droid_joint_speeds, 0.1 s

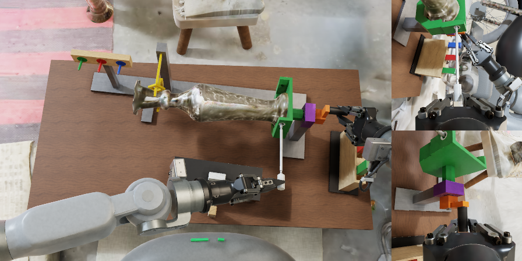R joints -66 51 34 109 -38 -5 -58, 503 -301 346, 63 26 -73, 76 -6 64, 19. L joints 28 -43 48 -115 -135 5 -6, 307 -139 401, 22 -92 -31, 18 -27 94, 15. Camera 135 35 1289, 31 1 -95, 4 -100 0

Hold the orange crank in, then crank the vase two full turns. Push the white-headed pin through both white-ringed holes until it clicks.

[0.00, 0.00, 0.00, 0.00, 0.00, 0.00, 0.00, 1.00, -0.05, -0.05, -0.02, 0.11, -0.04, 0.07, 0.00, 1.00]
